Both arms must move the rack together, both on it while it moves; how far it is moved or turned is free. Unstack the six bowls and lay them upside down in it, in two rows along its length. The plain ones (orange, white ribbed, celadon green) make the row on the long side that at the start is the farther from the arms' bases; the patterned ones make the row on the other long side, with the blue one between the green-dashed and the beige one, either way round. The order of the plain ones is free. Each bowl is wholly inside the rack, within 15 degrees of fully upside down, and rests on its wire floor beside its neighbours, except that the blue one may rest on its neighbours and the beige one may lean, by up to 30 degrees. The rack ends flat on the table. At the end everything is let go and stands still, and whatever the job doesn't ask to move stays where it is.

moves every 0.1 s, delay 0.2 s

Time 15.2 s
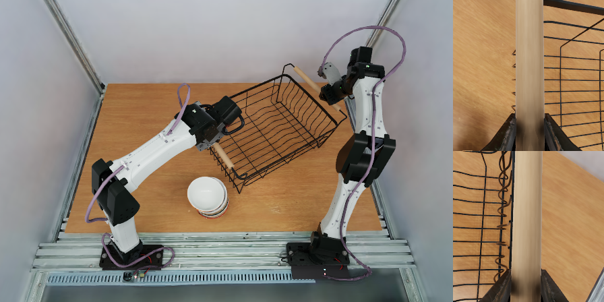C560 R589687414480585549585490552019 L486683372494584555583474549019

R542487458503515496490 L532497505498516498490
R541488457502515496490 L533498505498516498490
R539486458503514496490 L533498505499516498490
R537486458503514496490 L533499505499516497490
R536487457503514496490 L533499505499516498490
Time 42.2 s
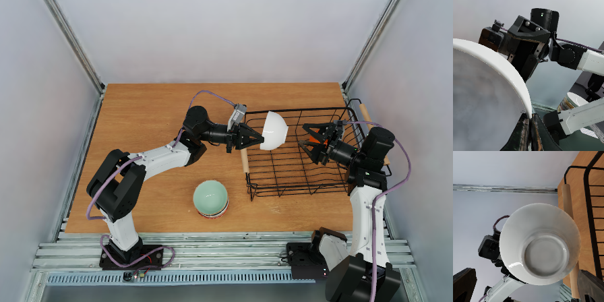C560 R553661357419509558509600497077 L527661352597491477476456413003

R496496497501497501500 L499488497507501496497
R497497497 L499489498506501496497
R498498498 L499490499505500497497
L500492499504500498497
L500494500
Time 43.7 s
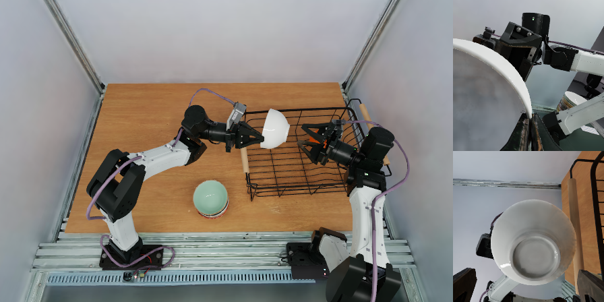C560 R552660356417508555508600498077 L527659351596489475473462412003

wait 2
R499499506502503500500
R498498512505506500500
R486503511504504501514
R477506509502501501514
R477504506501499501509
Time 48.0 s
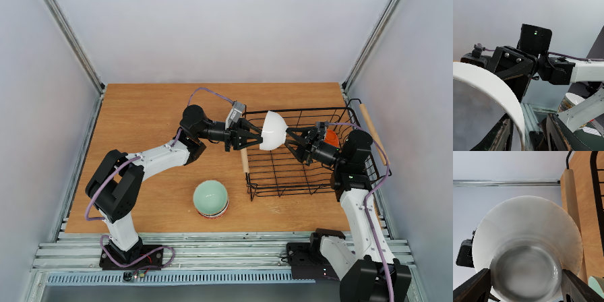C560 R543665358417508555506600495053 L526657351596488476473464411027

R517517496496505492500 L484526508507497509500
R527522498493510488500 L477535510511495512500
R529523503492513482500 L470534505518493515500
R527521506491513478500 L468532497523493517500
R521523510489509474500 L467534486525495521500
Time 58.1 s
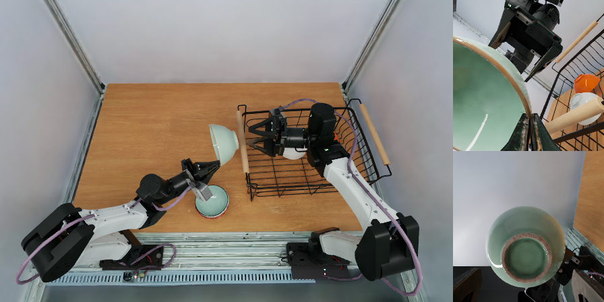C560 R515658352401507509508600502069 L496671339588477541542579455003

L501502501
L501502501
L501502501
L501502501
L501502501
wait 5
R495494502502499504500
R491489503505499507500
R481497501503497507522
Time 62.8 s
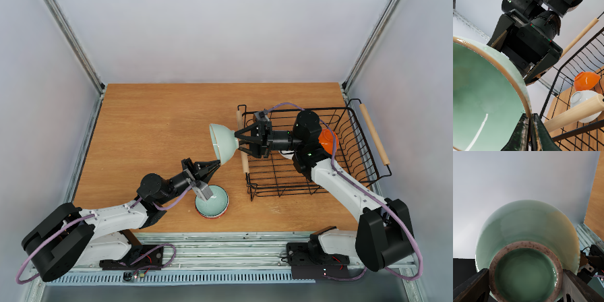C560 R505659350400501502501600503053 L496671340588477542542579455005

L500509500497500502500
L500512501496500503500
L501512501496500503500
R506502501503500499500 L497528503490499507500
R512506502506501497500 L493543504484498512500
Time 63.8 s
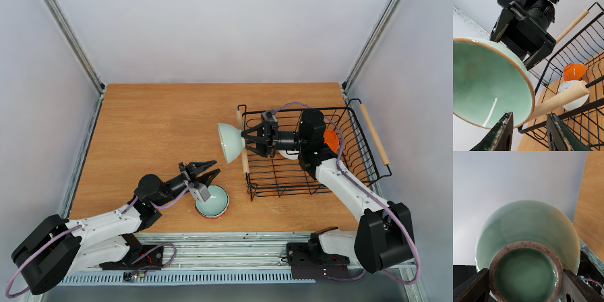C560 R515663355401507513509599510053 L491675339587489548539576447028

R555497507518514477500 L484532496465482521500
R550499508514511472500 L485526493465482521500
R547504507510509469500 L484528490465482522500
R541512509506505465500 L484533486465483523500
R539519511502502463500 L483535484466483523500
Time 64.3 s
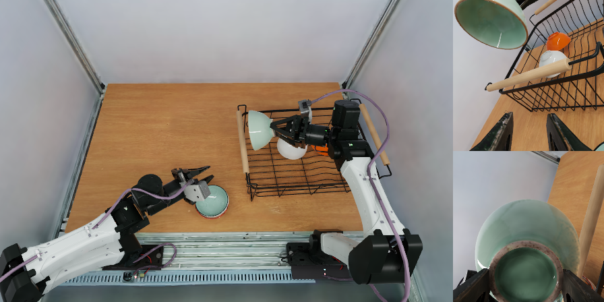C560 R536658362411526538539587529053 L489677334579521558536561429028

R534524511499499461500 L484535480467484523500
R531525510498497460500 L485536478468485524500
R524527508498494460500 L486534474469486524500
R519529507498492460500 L486532471470487524500
R510532507498489461500 L486529468472488524500
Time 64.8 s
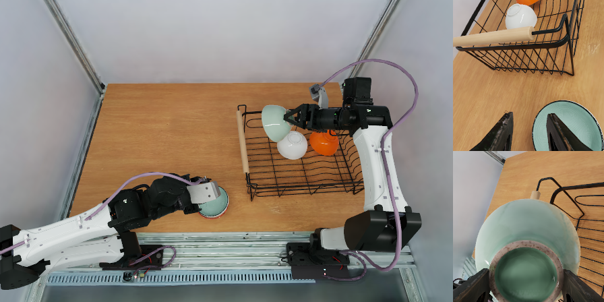C560 R548662371433561543574559531053 L489685325562561550532538413028

R506534509498488461500 L486528467473489525500
R501537513499487462500 L485526469474490526500
R498539516500486463500 L485524471474491527500
R491544514499485467500 L489520478476491525500
R487548512498485470500 L493516484478492523500
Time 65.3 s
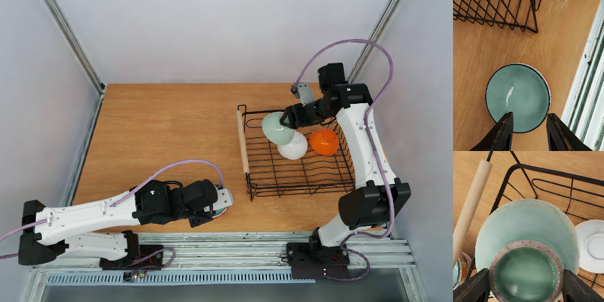C560 R547673376458584534587526543053 L490693315540585533532521408028

R488540508498488478500 L495511490483494518500
R491532506498491484500 L495507495487495514500
R499518504500496490500 L491503498492496509500
R504510502500499494500 L489501499495497506500
R505505501500500497500 L489500498497498505500
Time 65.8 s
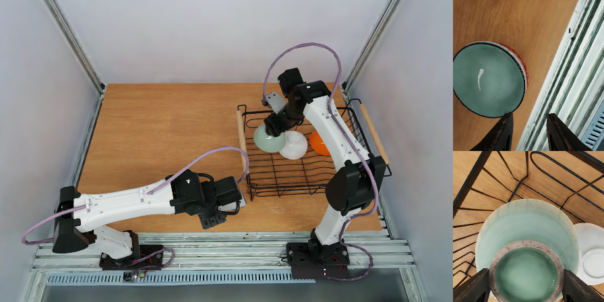C560 R539689380480595524581503559053 L492698311518597516536508407028

R505505499 L490500499498498504500
R504504499 L491500500498498504500
R504504499 L492500500498498503500
R504504498 L493500500498498503500
R503504498 L495500500
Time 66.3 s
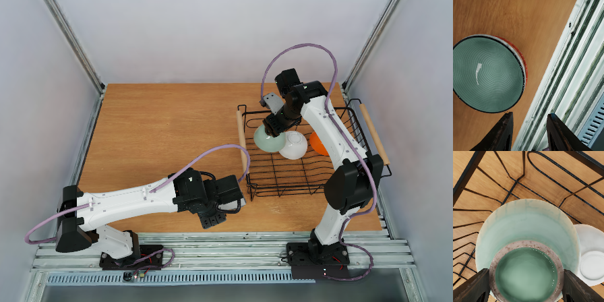C560 R539689380481595525581501559053 L491698311516598514536507407028

R502504498 L497500500
R501502499
hold
hold
hold
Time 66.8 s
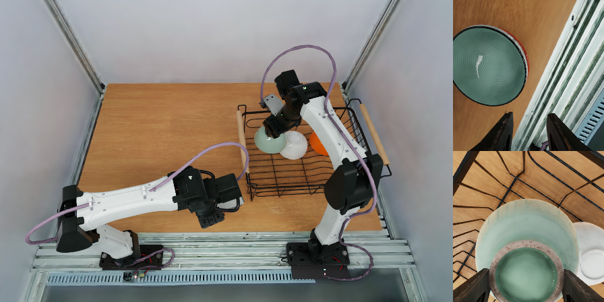C560 R540691379482596524581500559053 L489698311514598513538507408028

hold
R494500512503500501500 L509505505504501497500
R487501525506501502500 L517511511506501495500
R481513534507500502500 L519526512507501497500
R478523539508500503500 L516543510506502501500
R482535527506500502500 L506550509504501505500
R489546512503500502500 L502548507503501505500
R496549499499501500500 L499535506503501503500
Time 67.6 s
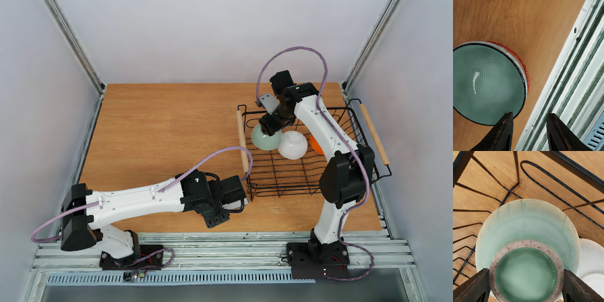C560 R536698388481594528580498560053 L493707313513598515538509408028

R499544496498501500500 L497527506503501502500
R497526501500501501500 L497517505503502501500
R497517503 L497511505503502501500
R497510503 L497508504503502502500
R497506502 L496507503503502502500
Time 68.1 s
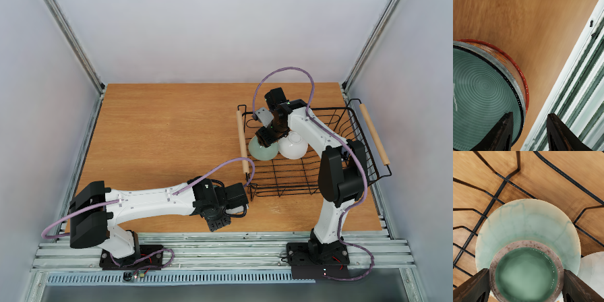C560 R536715385482596523580500560053 L494715314511598515538509408028

R497502502 L496508503503502502500
R498501501 L496507503503502502500
R498501500 L496506502503502502500
R498501500 L497503502
R498501500499502500517 L499502501501501501472
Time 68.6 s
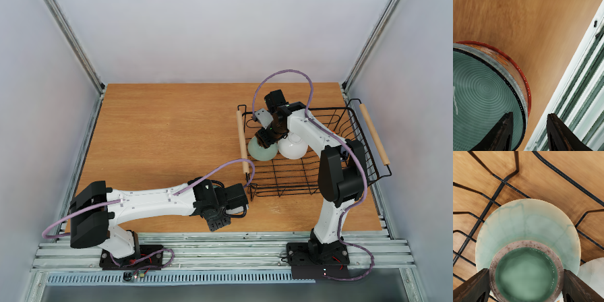C560 R536716386482595525580500560053 L493716314511598516537511408028

R498501500499501500517 L500501500500500500472
R499501499499501500513 L500500499500500500486
L500500498
L500500498
L500500498
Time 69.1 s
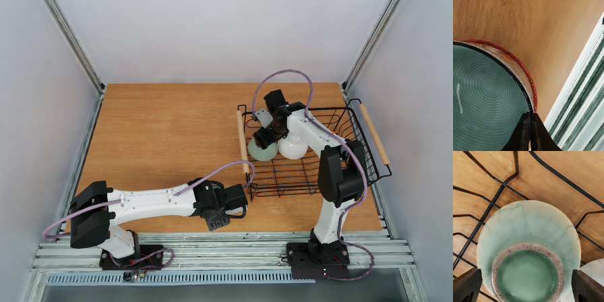C560 R536716386482595525581500559069 L492717315510598518536513408003

L497495497499500501498
L494490496498500502498
L496484497499500501498
L500478499499500499498
L503478500
L504480500
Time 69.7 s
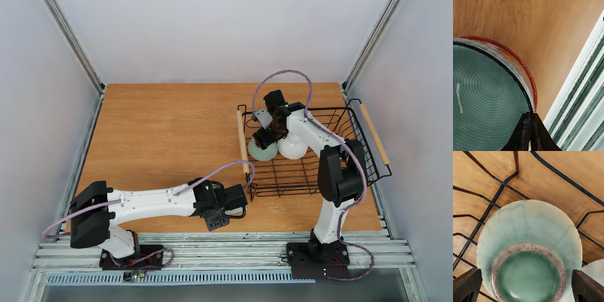C560 R536716386482595525581500559069 L491716315508598517536513408003

L503484500
L503485501
L504485501501500497498
L504485501501500497498
R499499501 L504487501501500497498
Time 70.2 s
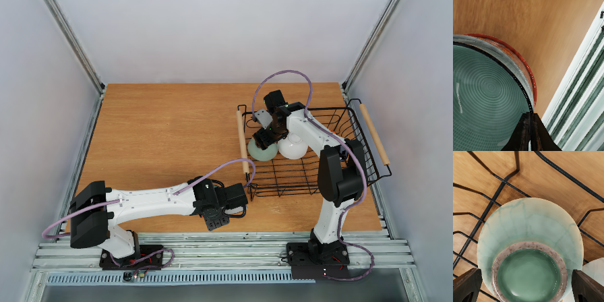C560 R536716385482595524581500559069 L491715314508598516536513408003

R499499502 L503490501501500497498
L502493501
L501496500
hold
hold
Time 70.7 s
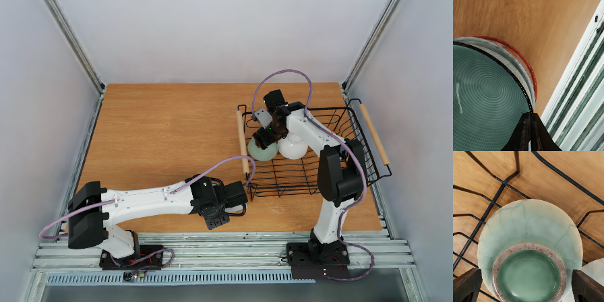C560 R535716386482595524581500559069 L492711315510598517536513408003

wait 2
R500495494497500500500 L493495497498500503498
R500490488494500500500 L485489493496500506498
R493473494497501507500 L489472491493498502498
R486460501500503514500 L495458491491496497498
R485454503502506523500 L500444495488492488498
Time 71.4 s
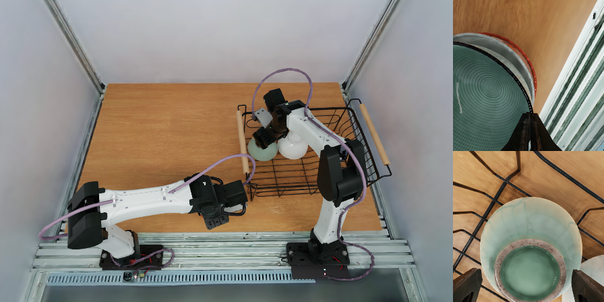C560 R536713385482596522581501559069 L491708313507599515536511407003

R486451502503509530500 L500439500485489482498
R491451495503511536500 L498439506482486477498
R494447494504512540500 L499441510479485474498
R494448487504512542500 L504444514478486472498
R491449484504511543500 L509445518477487470498
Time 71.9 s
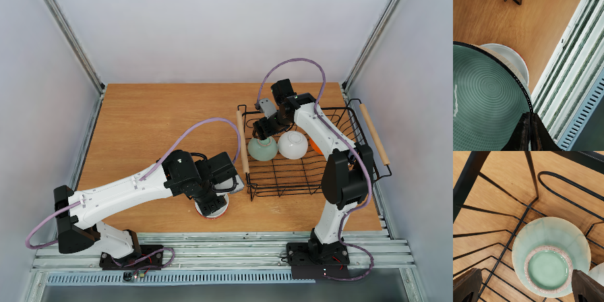C560 R532700386459587527583524550069 L491684317531595506548489413003

R490450478503510544500 L515447521477490467498
R491447474504509544500 L519448524477491465498
R493444470504508544500 L523451528477493464498
R494441466503507543500 L528451533477495462498
R495438460502506543500 L532453538476497462498
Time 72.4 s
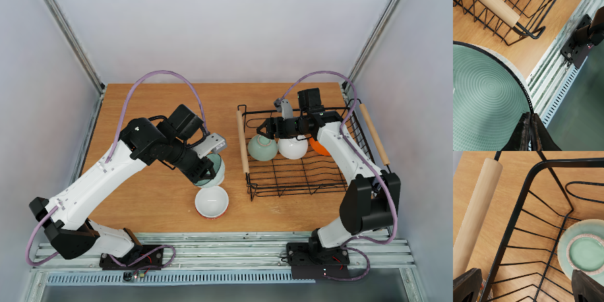C560 R532688378433565536574556537069 L491666327560580497555457429003

R496436456502504542500 L532455540476499461498
R497435452502503541500 L532454539476501461498
R499434451503502539500 L530453538476503461498
R497444455502499534500 L527459535477504465498
R495455460501497529500 L522466533479506469498
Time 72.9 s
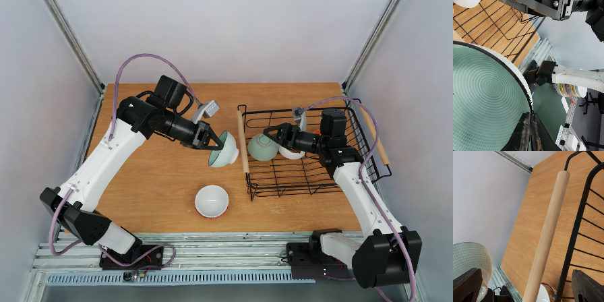C560 R531668360415525546541586529069 L499652344587547489538419455003

R493473473499495521500 L516479523482506476498
R492488482498495514500 L510492515485507483498
R493495490499495508500 L506500507489507489498
R495499492501496505500 L504501504493507492498
R498499494503497503500 L502503502495506494498
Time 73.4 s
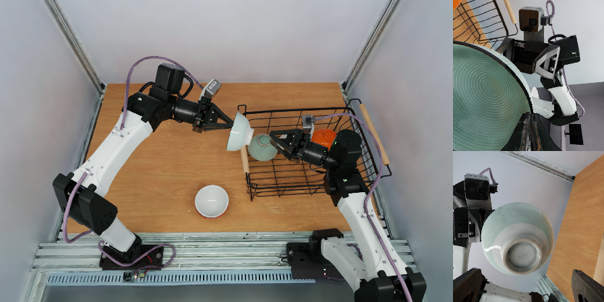C560 R529657351411504545518595527069 L505645353596523483517406471003

R499501495503498502500 L501505502496505495498
R499501495503498501500 L501507502496505496498
R499502495503498501500 L501508502496505496498
R499502495503498500500 L501506502497504497498
R500500496 L500504501498503498498
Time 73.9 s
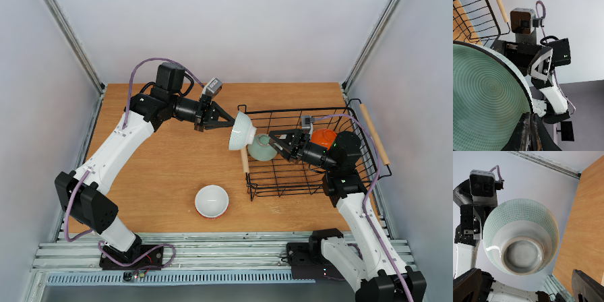C560 R529657351410502544515595527069 L505644354596519481513404473003

R500497497
R500498499 L499499498
L500499498
hold
R501502501
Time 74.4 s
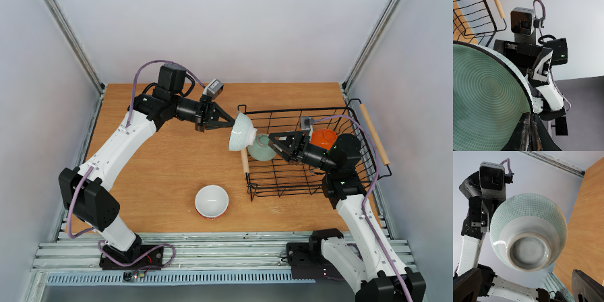C560 R529657349410500543514594530069 L505645354596516478510404475003

R501502501
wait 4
R496498507502504502500
R491495512504507503500
R478498512502504503523
R467502512500500503523
R470503511498499503514
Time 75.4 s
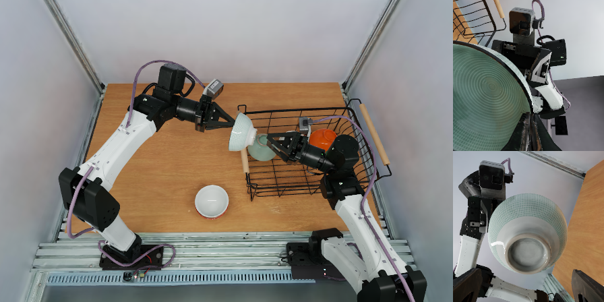C560 R526657350410499543514593533077 L505645354596516477510404475003

R477501510498500502500
R490495508500503502500
R496491506501503503500
R500490505501503503500
R500490505501503503500
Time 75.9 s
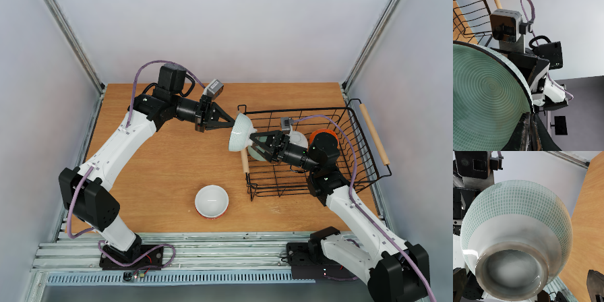C560 R517661351408500539513594530091 L505645354596516477510404476003

R500492504500502502494
R500492504500502502494
R499493503500501502488
R499493502501501501488
R499493501501500501488
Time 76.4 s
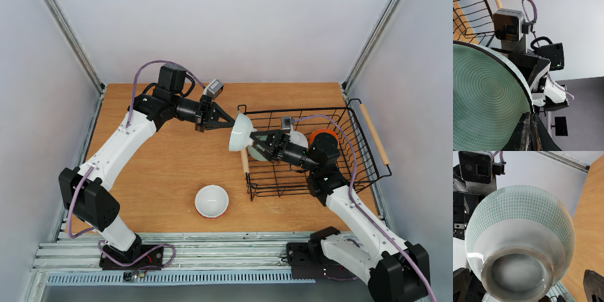C560 R517660352409499541513595530083 L505645354596517478511404476003

R500493501502500501488
R500494500502500501488
R500496500501500500488
R500498500501500500488
R500499500500500500488
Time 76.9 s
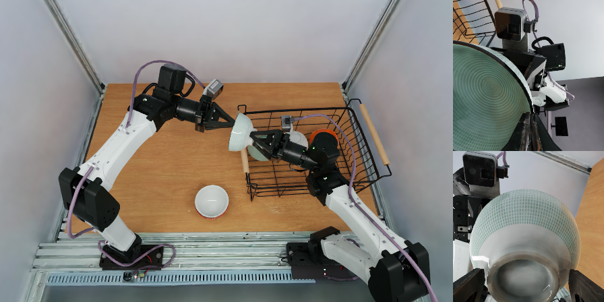C560 R517658352409498541512595530061 L505645354596517478511404475003

R500501500500500500488
R500501499500500500488
R500501499500500500488
R500501499500500500488
R500502499500500499488
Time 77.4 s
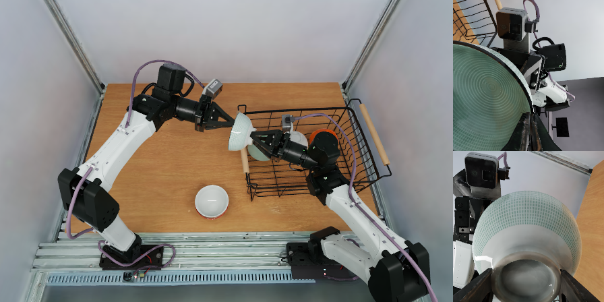C560 R517658352409497542511594531046 L505645354596517478511404475003

R500502499500500499494
R500502499500500499494
R500501499500500500494
R500501499500500500504
hold
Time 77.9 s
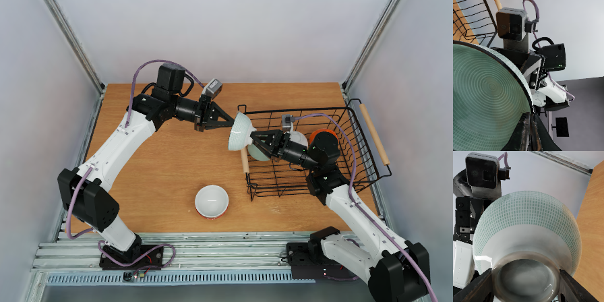C560 R517658352409498542512594531046 L505645354596517478511404475003

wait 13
L500501501500500500526
L500501501500500500526
L500501501500500500521
R501498501
R501497501
R501497501
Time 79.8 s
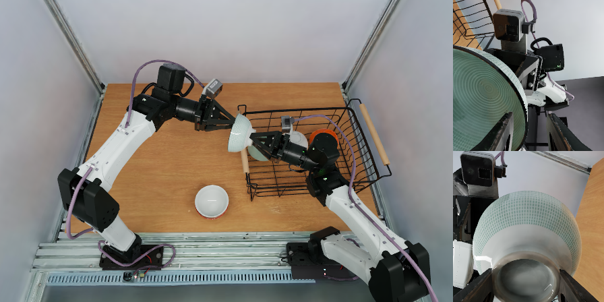C560 R516659352409498542512595530046 L505645354596516478511404475027

R504502496501498497500 L491508496502502502500
R508508491502496494500 L482515492504504503500
R520514489505498490500 L475516495513503505500
R533516489508501486500 L469513503522502506500
R545517494508505482500 L470515501530503508505
R550519497507508479500 L474524494535505512505
R549517502502509476500 L477538481535509517500
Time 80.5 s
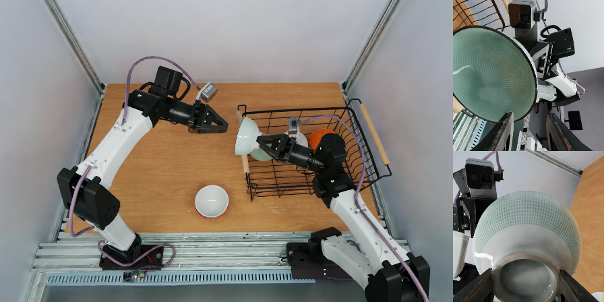C560 R523661351410503544521591535046 L499648353595522477512408462028

R546510504500508475500 L477545473535511520500
R539505503496506473500 L476549465534514522500
R535511503491505473500 L474551458533515523500
R530519502485505472500 L474550457532518523500
R529523502482505471500 L473551460531518524500
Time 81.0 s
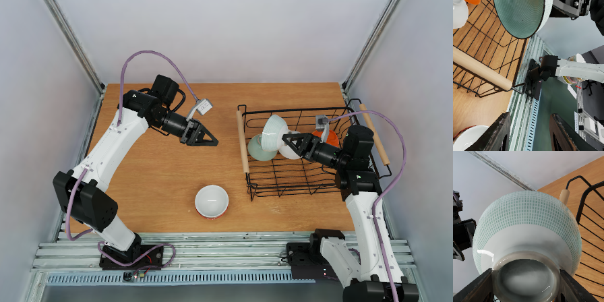C560 R544663356424528559554577533046 L492663345585548480519436426032

R525524500480505470500 L473550464530519524500
R522524499480504470500 L473550467529520525500
R516527495479503470500 L474545472529521524500
R511528492478502471500 L475542477529521524500
R507528491478502471500 L476539483530522523500
